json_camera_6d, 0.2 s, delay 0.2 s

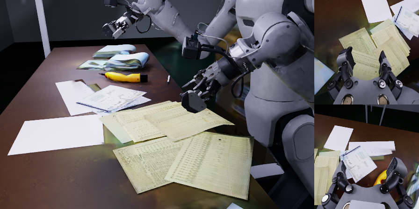R -211 -291 1109, -73 67 -14, -46 -34 82, 121. L 74 -20 662, -74 53 41, 7 -54 84, 73. Camera 433, 0 -91 -40
{"right": {"position": [-0.211, -0.291, 1.109], "rotation": [-0.497, -0.664, -0.559, -0.465, -0.341, 0.817], "gripper": 0.121}, "left": {"position": [0.074, -0.020, 0.662], "rotation": [-0.669, -0.649, -0.362, 0.073, -0.543, 0.837], "gripper": 0.073}}

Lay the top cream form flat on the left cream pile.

{"right": {"position": [-0.211, -0.291, 1.109], "rotation": [-0.497, -0.664, -0.559, -0.465, -0.341, 0.817], "gripper": 0.121}, "left": {"position": [0.102, -0.022, 0.768], "rotation": [-0.853, -0.447, -0.269, 0.072, -0.612, 0.788], "gripper": 0.038}}
